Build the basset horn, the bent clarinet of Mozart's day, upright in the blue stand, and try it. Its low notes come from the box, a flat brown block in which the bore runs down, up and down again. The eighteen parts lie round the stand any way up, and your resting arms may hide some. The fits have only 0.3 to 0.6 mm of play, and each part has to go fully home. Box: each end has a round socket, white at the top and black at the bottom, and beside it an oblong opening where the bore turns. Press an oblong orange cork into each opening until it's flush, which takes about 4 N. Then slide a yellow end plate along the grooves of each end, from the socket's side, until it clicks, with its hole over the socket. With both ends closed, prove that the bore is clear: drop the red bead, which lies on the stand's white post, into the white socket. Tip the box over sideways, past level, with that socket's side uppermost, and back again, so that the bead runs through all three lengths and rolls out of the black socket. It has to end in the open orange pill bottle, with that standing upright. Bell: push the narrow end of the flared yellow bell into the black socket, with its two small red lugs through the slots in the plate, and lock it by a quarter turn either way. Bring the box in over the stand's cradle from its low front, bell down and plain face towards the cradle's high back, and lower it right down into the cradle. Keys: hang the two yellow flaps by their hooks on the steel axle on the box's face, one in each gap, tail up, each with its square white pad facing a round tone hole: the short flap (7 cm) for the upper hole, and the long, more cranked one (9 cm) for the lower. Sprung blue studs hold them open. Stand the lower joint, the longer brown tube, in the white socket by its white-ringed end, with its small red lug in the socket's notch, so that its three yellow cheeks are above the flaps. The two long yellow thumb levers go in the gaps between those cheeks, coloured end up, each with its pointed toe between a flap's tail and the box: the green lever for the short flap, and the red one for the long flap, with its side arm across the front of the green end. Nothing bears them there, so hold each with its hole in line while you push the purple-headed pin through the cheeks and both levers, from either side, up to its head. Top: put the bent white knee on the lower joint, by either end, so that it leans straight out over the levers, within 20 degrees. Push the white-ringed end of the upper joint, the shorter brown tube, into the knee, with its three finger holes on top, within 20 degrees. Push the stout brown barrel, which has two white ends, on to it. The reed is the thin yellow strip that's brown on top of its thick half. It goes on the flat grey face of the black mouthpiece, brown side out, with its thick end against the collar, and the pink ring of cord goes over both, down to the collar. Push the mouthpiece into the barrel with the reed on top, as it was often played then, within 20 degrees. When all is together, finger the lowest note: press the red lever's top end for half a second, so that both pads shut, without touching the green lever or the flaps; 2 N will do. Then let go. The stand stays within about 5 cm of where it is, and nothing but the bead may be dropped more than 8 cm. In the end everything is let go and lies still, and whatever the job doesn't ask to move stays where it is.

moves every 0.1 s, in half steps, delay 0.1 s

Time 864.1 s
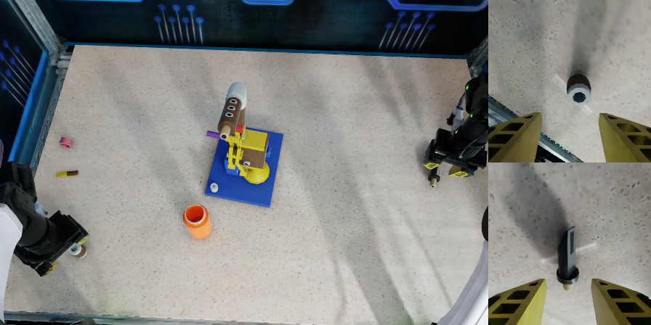C565 R618697342499600490593498464039 L419691292502600496565502576050

R501530515505498497500 L500522518508498503500
R499528516505498497500 L500520518508498503500
R501526520506498499500 L500520518508500503500
R501528515 L499518516506500504500
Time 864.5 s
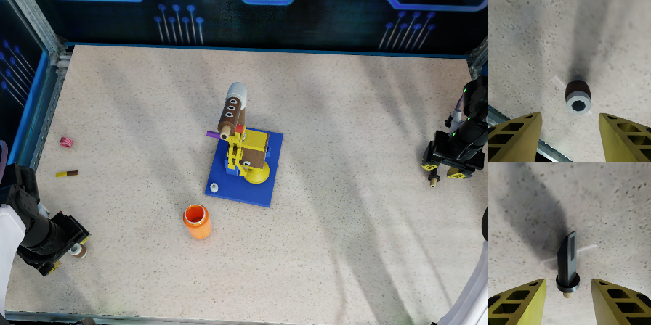C565 R618699342499600491593498464039 L418694292501600496565502576050

R502530513 L501520515506500504500
R499534512 L501520515506500504500
R500530513 L501516515508500503500
R500526513 L501510515508498503500
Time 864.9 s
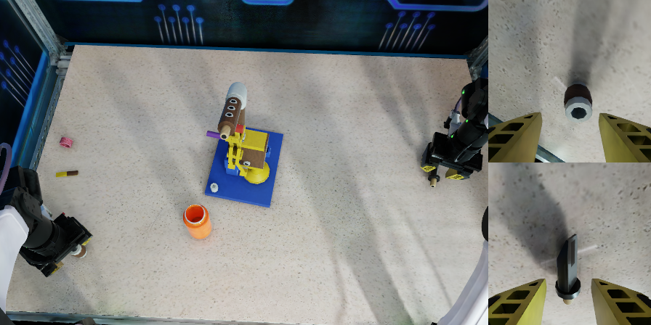C565 R618701342499600491593498464039 L419697292501600496565502576050

R500522513 L502506517508498503500
R500522513 L501504515505498502500
R499522512 L500504513505500502500
R499522512 L500504513505500502500
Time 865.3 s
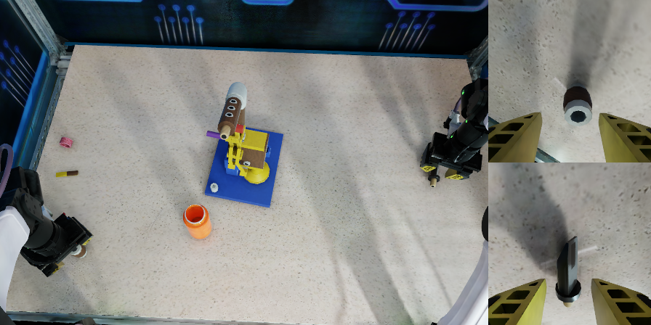C565 R618701343499600492593498464039 L418697292501600497565502576050

R498520510 L502504513
R499514507 L502504508
R498504505 L502502504
hold
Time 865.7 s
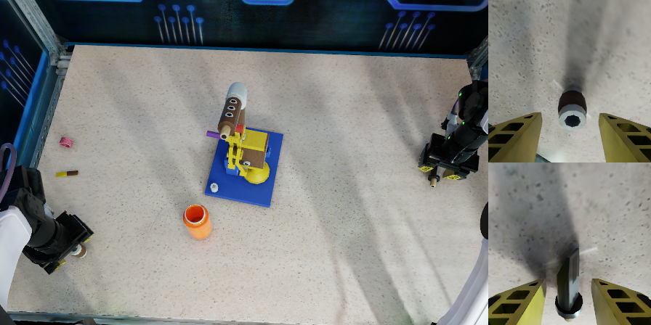C565 R619704344500600493593498464039 L418698294500600499565500576050

hold
hold
hold
R500498500500500500461 L499500498500500500460
R500498500500500500461 L499500498500500500460
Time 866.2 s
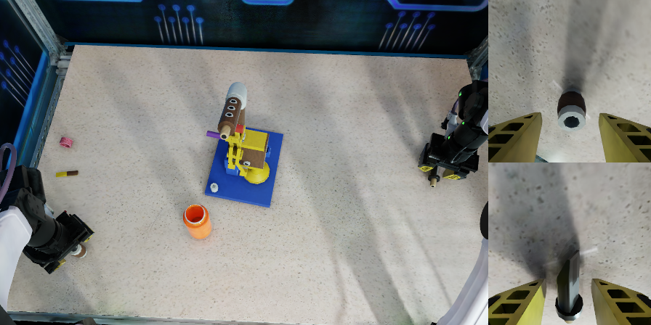C565 R619704344500600493593498464028 L418698294500600500565500576040

R500498500500500500483 L499500498500500500470
R500498500500500500483 L500500500500500500478
R500498500500500500483 L500500500500500500478
L500500500500500500478
